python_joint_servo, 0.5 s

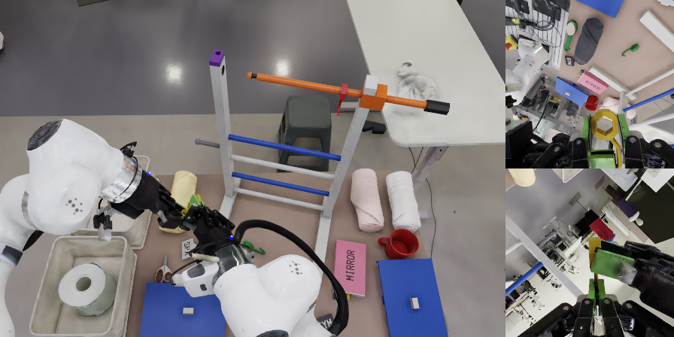R joints 4 -23 43 -118 -60 163 -57, 405 111 486, 87 43 -25, -16 73 67, 5. L joints -24 -25 4 -106 -27 94 -141, 386 143 459, -1 -50 -87, 87 43 -26, 34. Camera 3 -10 1233, 55 0 -84, -1 -100 0
right.servo_j([0.062, -0.395, 0.753, -2.057, -1.052, 2.849, -0.993])
right.gripper.move(0.005)
left.servo_j([-0.425, -0.429, 0.069, -1.850, -0.472, 1.634, -2.454])
left.gripper.move(0.034)

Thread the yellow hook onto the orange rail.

right.servo_j([0.064, -0.398, 0.752, -2.058, -1.051, 2.849, -0.994])
right.gripper.move(0.000)
left.servo_j([-0.426, -0.428, 0.070, -1.849, -0.472, 1.634, -2.454])
left.gripper.move(0.054)
